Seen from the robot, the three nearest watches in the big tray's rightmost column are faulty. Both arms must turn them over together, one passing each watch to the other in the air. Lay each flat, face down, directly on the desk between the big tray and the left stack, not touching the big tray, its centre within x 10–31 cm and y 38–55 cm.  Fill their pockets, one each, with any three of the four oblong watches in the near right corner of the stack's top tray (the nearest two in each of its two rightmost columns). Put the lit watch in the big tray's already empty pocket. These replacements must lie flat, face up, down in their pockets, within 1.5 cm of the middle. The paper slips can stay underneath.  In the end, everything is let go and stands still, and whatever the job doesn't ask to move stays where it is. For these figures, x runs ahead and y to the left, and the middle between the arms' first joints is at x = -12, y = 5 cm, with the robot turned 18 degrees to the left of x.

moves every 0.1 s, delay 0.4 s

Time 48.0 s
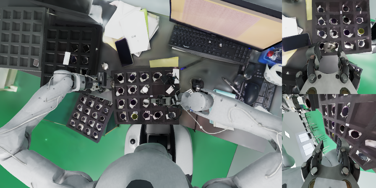C582 R488714245422562498562578502043e598634219 L428721271568573502502500400050e365625211

R513508485501500486500 L476518510500500519500e516489519
R513508484501499486500e497499503 L478519510500500519500e519490520
R513509485501499486500e496501504 L478520509499501520500
R511509485501499486500 L481523509499501520500
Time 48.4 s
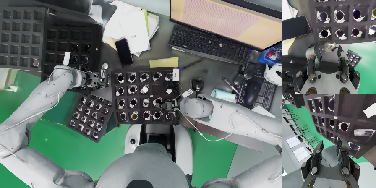C582 R494718239437578499578563502043e598630218 L418728275546589501501500400050e369622216

R511511485501499486500 L483525507499500519500
R511511485501499486500 L488526504499500517500
R511512484500499486500 L492525502499501516500
R509514484500498486500 L497522500499501509500
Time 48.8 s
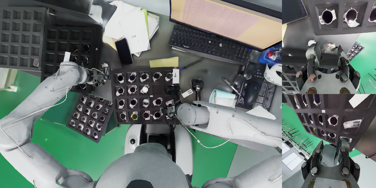C582 R501723233458591499591542502043e596629220 L409737280517599502501502400050e378621224

R509515485501498486500e471497521 L499519500
R507517487501499486500e465496523 L497514500
R509519489501498485500 L498509500
R504518494501498486500 L499505501
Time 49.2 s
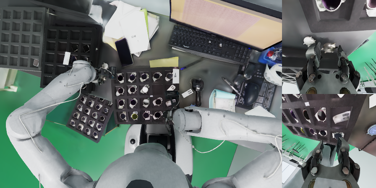C582 R505728227477597499597523502043e588629226 L406746281501600501501501400050e384624229

R501515495500499488500 L499503501
R497508498500499494500e473495511 L499501501500500500514
R497503498e484490506 L499500501500500500510
L499500501500500501507
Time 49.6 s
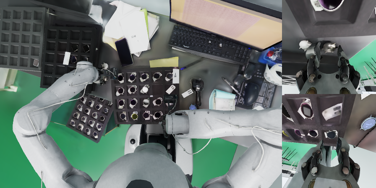C582 R509735224498600499600502503043e578629233 L406750280500600501501501400050e386627230

hold
hold
hold
L500492500
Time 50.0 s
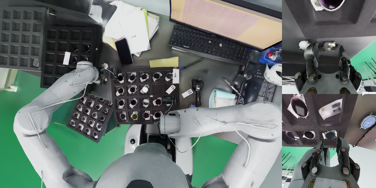C582 R508736223501600499600499504043e572629236 L406750280500600501501501400060e386627231

L500485500
Re488484503 L500478501
Re483479503 L499477501
R502500502 L499479501
L500484500
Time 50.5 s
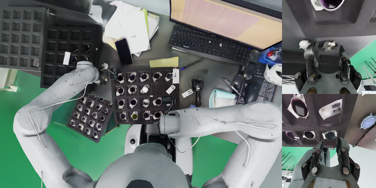C582 R508736223501600499600499504043e571628237 L406747280500600501501501400060e385625230

Re483480502 L500491499
Re478475502 L499493499
R502499503 L499492499
L499491500
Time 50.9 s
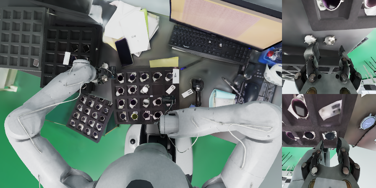C582 R508737223502600499600498504043e567624238 L406740281500600501501501400060e383621229

Re483482500 L500492500
Re479479500 L499493499
R502500503 L499493499
L499493499
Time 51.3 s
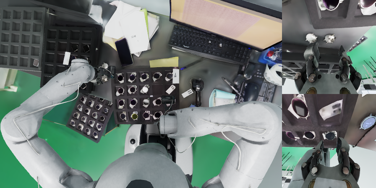C582 R508736223501600499600499504043e563619238 L406737281500600501501501400060e383619228

L500495500e503492501
Re488489499 L500498499e504494501
Re490490499
hold
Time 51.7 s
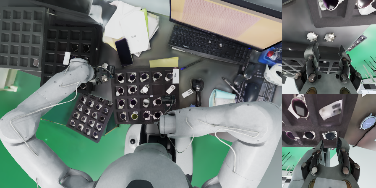C582 R508737223502600499600498504043e559616238 L406735281500600501501501400060e382617227

hold
hold
hold
hold
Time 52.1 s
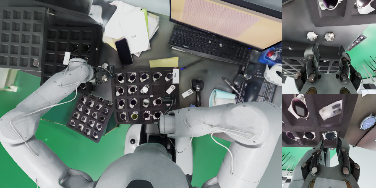C582 R508737223501600499600499504043e557614238 L406734281500600501501501400060e383616227

hold
hold
hold
R500508499
R500516499
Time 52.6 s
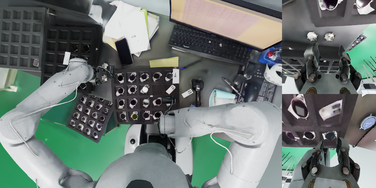C582 R508737223501600499600499504043e557614238 L406734281500600501501501400060e383616227

R501517499
R501513499
R500508499
R500506498
R500505499
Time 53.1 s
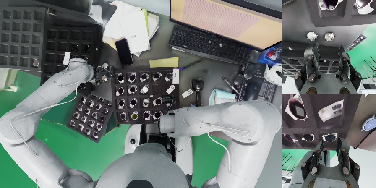C582 R508741223501600499600499504043e556617239 L406734281500600501501501400060e383616227

R501504499
R501503499
R501503499
R501504499
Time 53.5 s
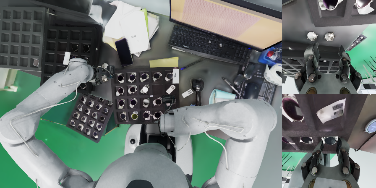C582 R508743223501600499600499504042e555619240 L406734281500600501501501400060e383616227

R501504499
R501503498
R501503498
R501503498500500501494
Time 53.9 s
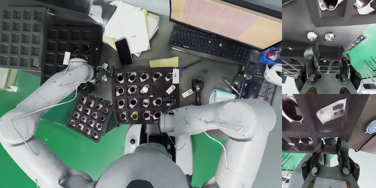C582 R508744223501600499600499504040e555620240 L406734281500600501501501400060e383616227

R501502498500500501494
R501502498500500500491e497498500
R501502498499500500494e496498500
R501502499499500500494
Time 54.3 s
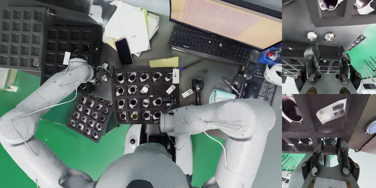C582 R508744223501600500600499504038e554620240 L406734281500600501501501400060e383616227

R501497500500500500504
R501492502
R501480502
R500470501
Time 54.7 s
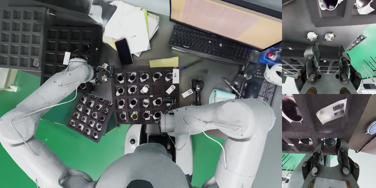C582 R508744223500600499600500504038e554618240 L406734281500600501501501400060e383616227

R498479501
R498492501
hold
hold
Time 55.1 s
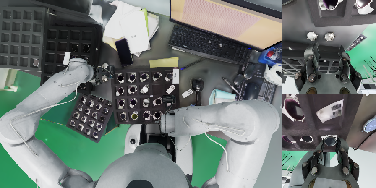C582 R508738223501600499600499504038e555615239 L406734281500600501501501400060e383616227

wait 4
R499493501499500506500 L502494499500500494500
R497486502499500511500 L504488499501500488500
R493480507499501515500 L507483497501500484500
R488478510499501518500 L513481494501500482500
R485479515499502519500 L517482492501499481500
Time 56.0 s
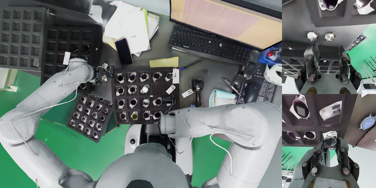C582 R507734224495600499600505505037e561610236 L407733280505600501501501400060e380615225

R483482515499502519500 L518484491501499481500
R481485517499501519500 L518486491501500481500
R481487518499501518500 L519487490501500481500
R480489519499502518500e525519493 L519489489500499482500e491504489
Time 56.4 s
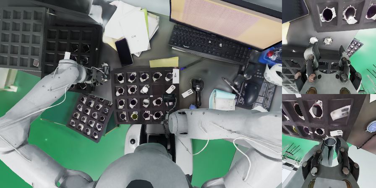C582 R501726228469595498595531504037e573608231 L413726277531595501501501400060e373616219

R479491517498502518500e522523495 L519489488500499482500e493503491
R478491517498502519500 L518490489501500482500
R479492518498501519500 L518490489501500481500
R479493517498501518500 L520492489500500481500
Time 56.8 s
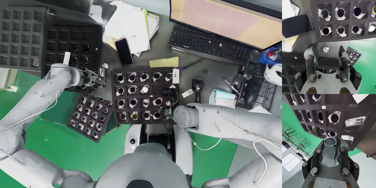C582 R493720235445584498584555504037e582612227 L422720273556583501501501400060e367618213

R479494518499501518500 L519492490500499482500
R478493516499500519500 L519493490500499482500
R479494516498500518500e501532503 L519493490500500482500
R479495516498501518500e499534503 L520494490500500482500
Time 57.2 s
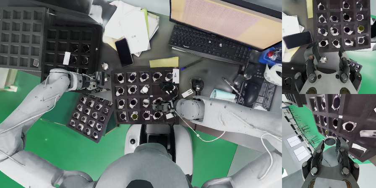C582 R486716241427568498568573502037e586620227 L430715269574567501501501400060e365621211

R478494517498501519500 L520494491501500482500
R478495516498500518500 L521495490500500482500
R479495515498500517500 L520497491500500483500
R486498508499500510500 L513500494500500490500
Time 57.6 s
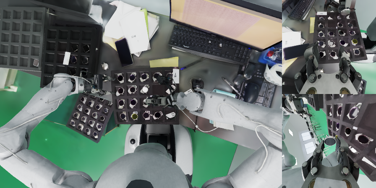C582 R477712248411546498546589502037e586630228 L439710265589545501501500400060e365627211

R489499506499500508500 L510500495500500492500
R488495506499500510500e493520500 L511497498500500490500
R488497507499500509500e493521500 L511500496500500491500
R490498505499500508500 L509501497500500493500
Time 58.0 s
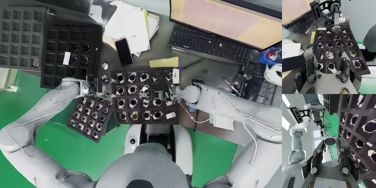C582 R470710255403525499525597501037e583641230 L446708262597524501501500400060e366633213

R493499503500500505500 L505500498499500496500
R495499502500500504500 L504500500500500496500
R495498502500500505500 L504499501500499495500
R495498502499500505500 L505501499500500495500
